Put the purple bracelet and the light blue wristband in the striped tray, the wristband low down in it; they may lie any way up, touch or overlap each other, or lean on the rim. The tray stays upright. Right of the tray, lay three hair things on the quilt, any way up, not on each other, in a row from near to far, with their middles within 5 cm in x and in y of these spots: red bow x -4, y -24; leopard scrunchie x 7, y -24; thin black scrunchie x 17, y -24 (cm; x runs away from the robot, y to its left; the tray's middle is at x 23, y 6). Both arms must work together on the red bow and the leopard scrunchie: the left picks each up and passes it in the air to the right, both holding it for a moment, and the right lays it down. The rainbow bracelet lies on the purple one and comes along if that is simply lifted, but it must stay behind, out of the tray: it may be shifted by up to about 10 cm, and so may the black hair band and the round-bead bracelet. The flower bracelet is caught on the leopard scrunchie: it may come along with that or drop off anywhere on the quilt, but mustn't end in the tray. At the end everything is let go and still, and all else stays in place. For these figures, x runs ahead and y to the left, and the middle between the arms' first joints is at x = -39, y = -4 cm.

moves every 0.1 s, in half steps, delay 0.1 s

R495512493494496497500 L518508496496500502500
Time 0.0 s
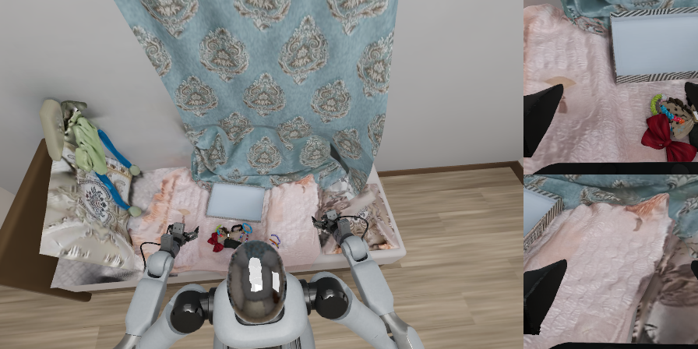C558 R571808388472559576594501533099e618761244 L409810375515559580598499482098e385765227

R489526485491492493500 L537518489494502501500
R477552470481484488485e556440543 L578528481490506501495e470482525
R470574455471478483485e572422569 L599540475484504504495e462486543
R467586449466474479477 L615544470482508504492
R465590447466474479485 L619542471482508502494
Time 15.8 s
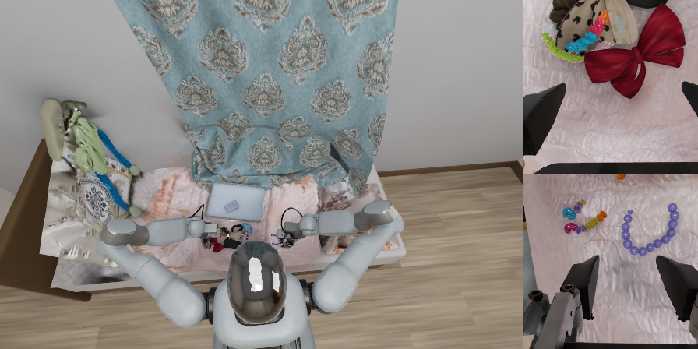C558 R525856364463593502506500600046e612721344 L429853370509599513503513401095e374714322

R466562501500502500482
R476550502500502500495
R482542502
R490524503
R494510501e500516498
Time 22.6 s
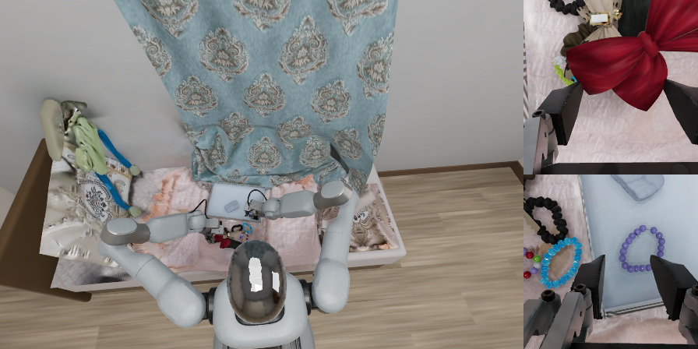C558 R482843402459585533525475594039e577717364 L438850372518598507501507400068e375714323

R526488434532462501500 L544496502491488491500
R526486440534462501500 L544494502491488491500
R526486440534462501500 L544494506493488493500
R526488440534462501500e536498485 L544496504491488493500
R527488442532464501500e534502485 L546496504491488491500
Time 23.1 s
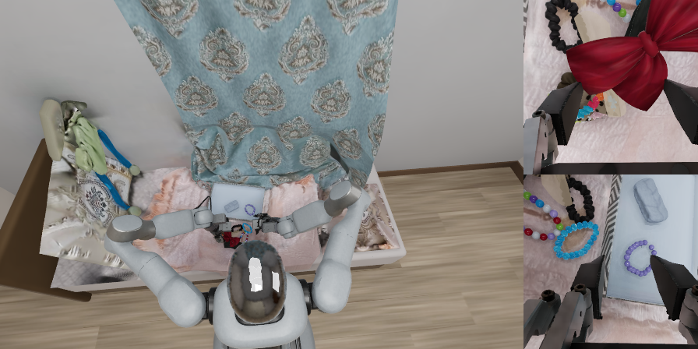C558 R487839391445572542497448585039e584713362 L449848371524597502511499401068e377717327

R529490442532464501500 L544494506491488491500
R527488442534462501500 L544494504493488493500
R529488446534464499500 L546494504493488493500e522498524
R529488446534464499500 L546496502491488491500e524496524
R529488448534464501500e517504492 L541496508493488491500
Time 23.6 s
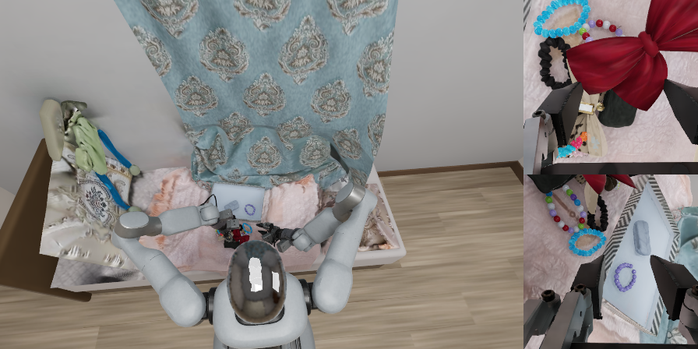C558 R493834376428556541471422555039e590713359 L463847370533594495522488403068e381720332

R531488451534464501500e517506492 L541496510493486493500
R530492457532468501500 L544494504491488493500
R526492458530470501500 L546494504493488491500
R519496470522478500500 L524498506496492496500e520488518
R514500481514486499500 L506502505e520474520
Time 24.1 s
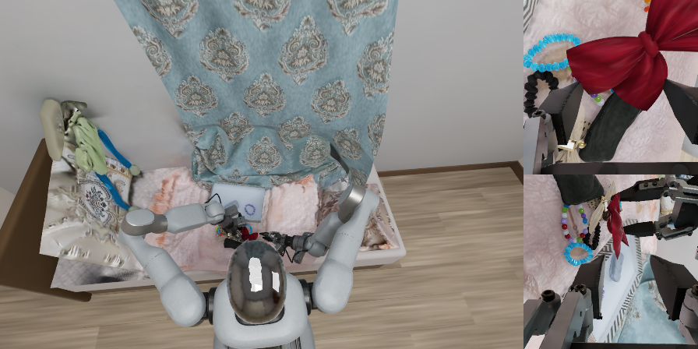C558 R498830365416544532461410519039e591713359 L474845370540591492530478407068e385722335

R507500493506494499500 L495500510
R502502498 L495502508
L497500506
L497500506
L500500504
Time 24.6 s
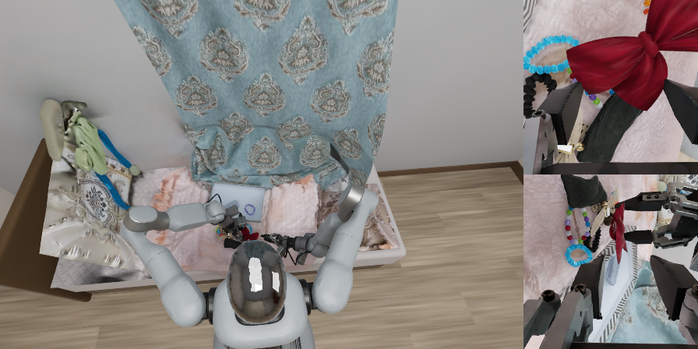C558 R500830363415543530459410514039e591713359 L474845371540591492531478407068e387719337

hold
hold
hold
R490508501
R480516502500500504500
R461526504
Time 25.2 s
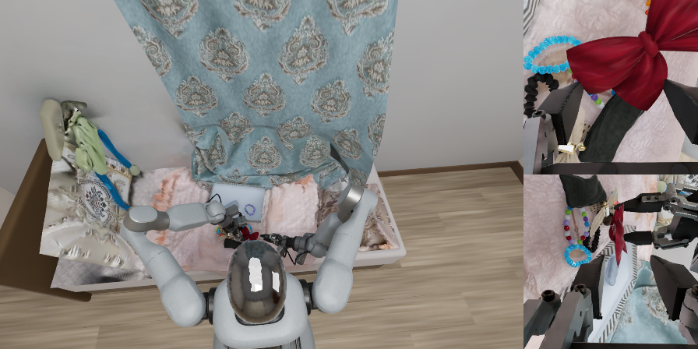C558 R498831363415542530460409514039e590714359 L474845371540591492531479407068e387719337

R453532512
R451526513
R459522514
R473514510
R483510506e498516500
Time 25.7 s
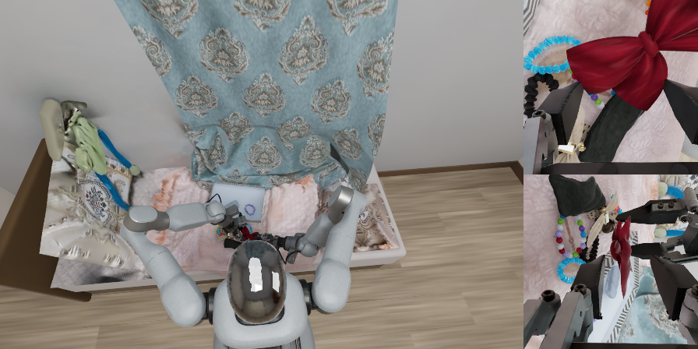C558 R487837366414541530461409514039e584722362 L474845371540591492531479407068e387719337

R494506503500502500461e506510497
R498502502500500502461
R502502500500500500472
R502502500500500500491
R500500498500500500494
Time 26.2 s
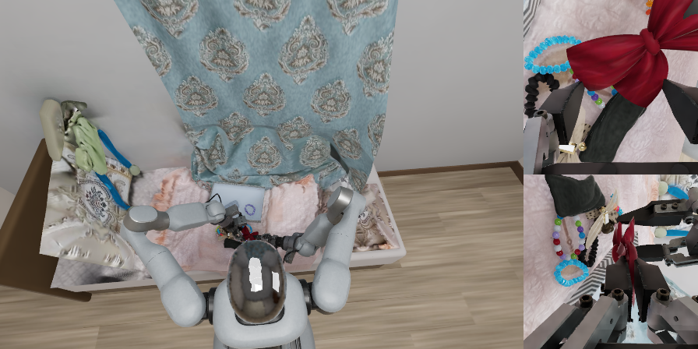C558 R486838366414541530461409514007e584723362 L474845371540591492531479407066e387719337

R500500498500500500495 L500500500500500500504
R500500498500500500495
hold
hold
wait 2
L498500500500500500530
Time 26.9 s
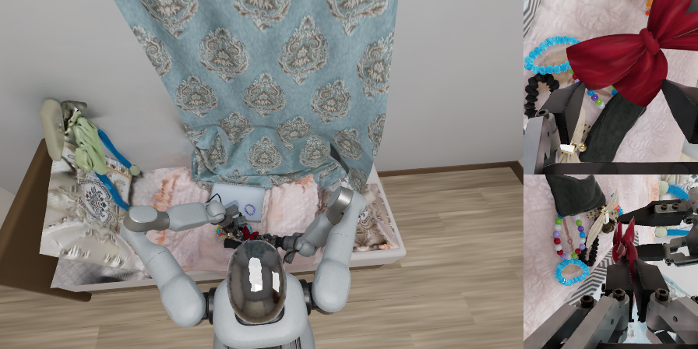C558 R486838367414542530461409514006e584723362 L474845371540591492531479407065e387719337

L498500500500500500530
L500500500500500500523
L500500500500500500507
hold
hold
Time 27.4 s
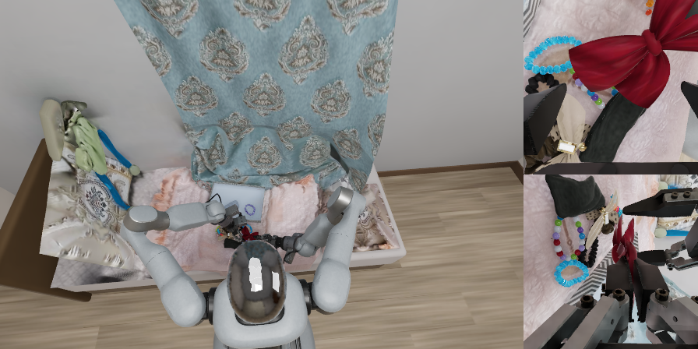C558 R486838366414541530461409514006e584723362 L474845371540591492531479407094e387718337

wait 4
R512496497 L492482501
R525490492 L484464503
R549494492500504500495 L469454507502510500500
R563500494500506500495 L461454506502520500500e499444492
R591516496498510500495 L457482514506534503500e515454507
R606524500500514500495 L454512520512546505500
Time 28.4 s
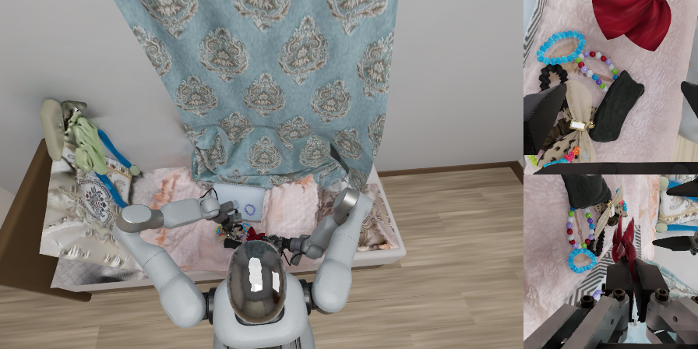C558 R496837365415541533462409515006e591722359 L468837372539591489520480404094e386711335

R618534501500516496495e574516455 L452526516510548505491
R617532499500514496495e573514451 L452524518510548505491
R616530503500516498495 L454524522509548507493
R616532501500514498495 L454524520509548507500
R615534499500514498495 L454524520510548505500e511516511
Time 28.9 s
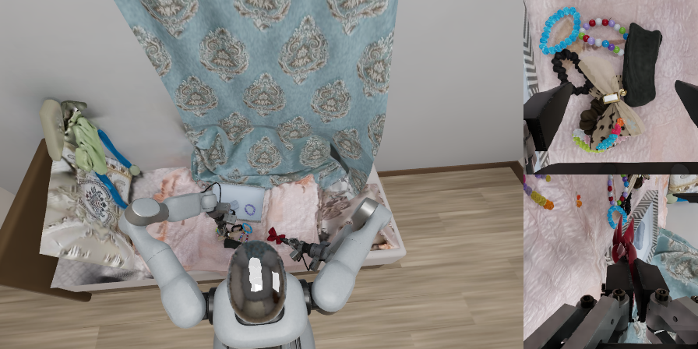C558 R524844365420541543464409520006e606726349 L456842376528594483476489403086e392708340

R612534500500514498495 L452526518510548505500e505520507
R574550499500510498495e529536467 L456526518510548503500
R540564500e508554479 L458524518508548503500
R510552503 L461524514508544505500
R504538504 L461522514508540505500
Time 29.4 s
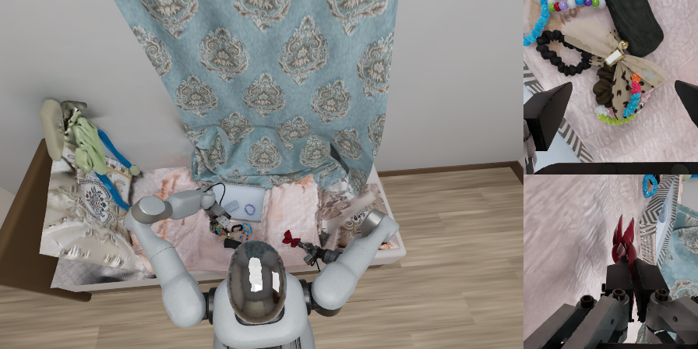C558 R543855364424542549464409523006e612733341 L445849380516597481437495423086e395711343

R500518504500500500520 L475514510506528503500
R502506502500500500520 L485510507504518502500
R500500504500502500516 L496504504502508500500e496508500
R500498502500502500505 Le494508497
R509498495
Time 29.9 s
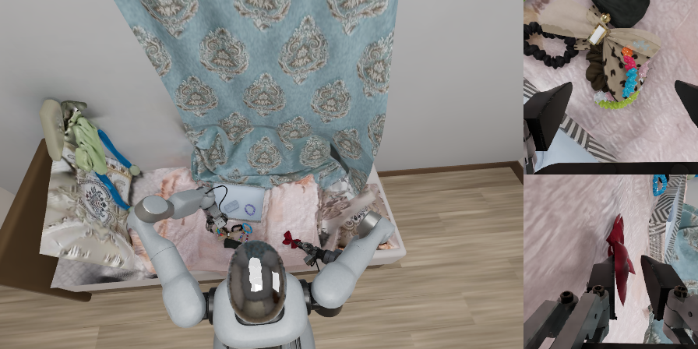C558 R543859365424543550464410523024e611737341 L440851382511598482423497436086e396712344

R519498488
R539498473
R553498465
R558490463498500500507
R553478467500500500507
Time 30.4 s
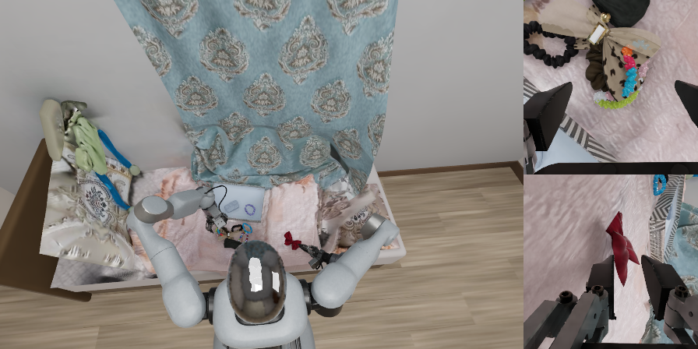C558 R551858359424542550465409523025e615735338 L440851382511598482423497436086e396712344

R538442479500500500527e548440458
R524416484500500500524e557410447
R512424497502502500524
R504450496500502502512
R500476498500502502506
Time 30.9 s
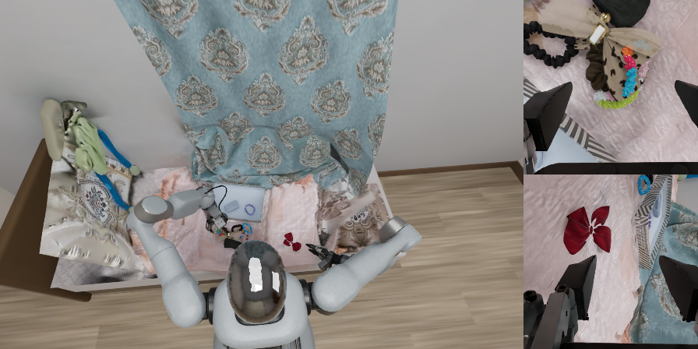C558 R558844355424542550464409523056e624723329 L440851382511598482423497436086e396712344

R500492500e509492487
Re507496491
hold
hold
hold
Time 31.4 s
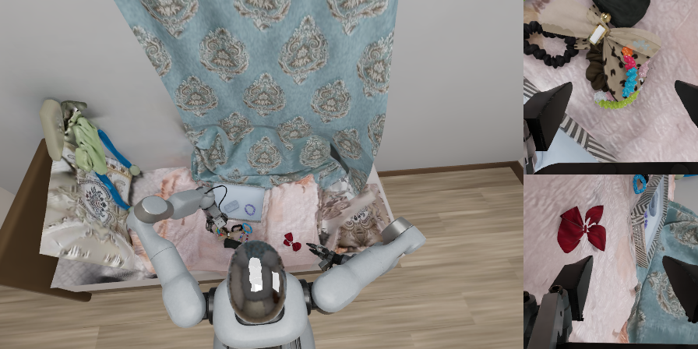C558 R559842355424542550465409523060e626720327 L440851382511598482423497436086e397713344

hold
L497530506493502507500
L495558514489504513500
L497562516491504513500
L493544511495500508500
L498534502
L499534494e498530498
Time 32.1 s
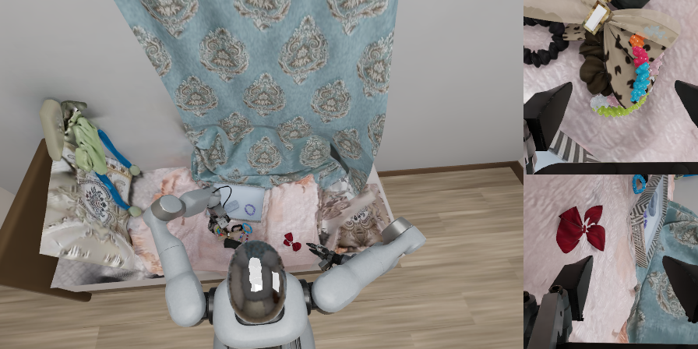C558 R559842355424542550465409523060e626720327 L439862384503597476423487438086e405721350

L503534492e496530498
L503520494500500498494
L500506500502500498494
L502498502502500500488
L502498498500500500488
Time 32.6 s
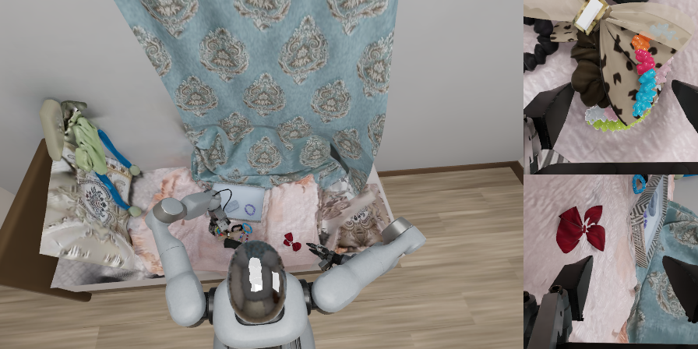C558 R559842355424542550465409523060e626720327 L438868383503597476423487438080e405727349

L504498498498500500488
L504498498498500498488
L502500500500500500488
L500500500500500500488
L500500500500500500488
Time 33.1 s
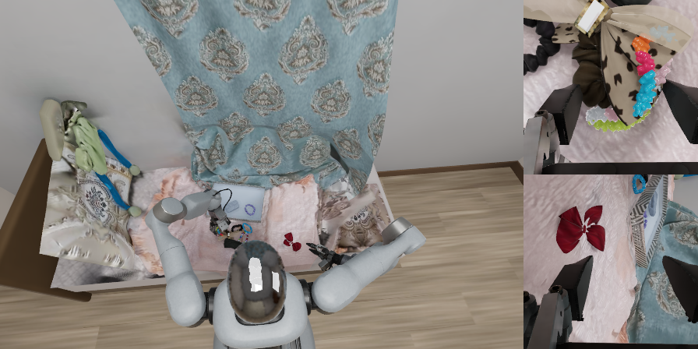C558 R559842355424542550465409523060e626720327 L439867383503597475423487438066e405727349

L500500500500500500494
L500500500500500500494
L484494503500500500494
L467488507500500500504
L463468505
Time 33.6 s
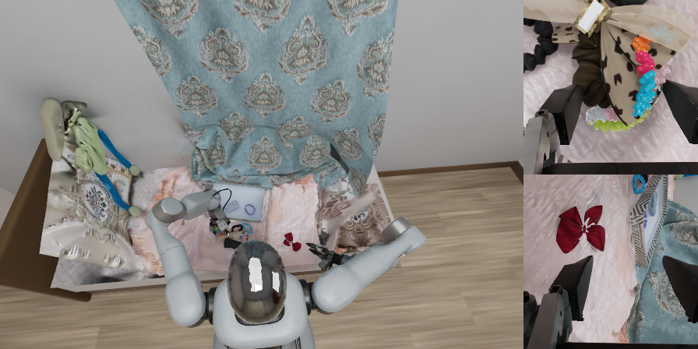C558 R559842355424542550465409523060e626720327 L437867383504597475423487438065e404725349

L470450499
L485424489
L494408477
L501440484e466462477
L505480490e483494488
